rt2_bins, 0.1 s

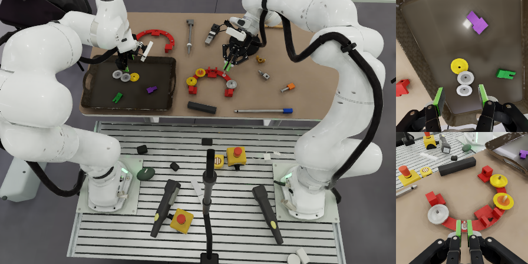R 458 -80 49, -68 45 -58, 55 83 0, 12. L 420 341 109, 0 4 -100, -98 18 1, 60. Camera -313 9 1073, 41 2 -91, 4 -100 -1

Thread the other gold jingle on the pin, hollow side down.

0 126 115 138 115 116 130 219 129 128 115 126 128 121 81
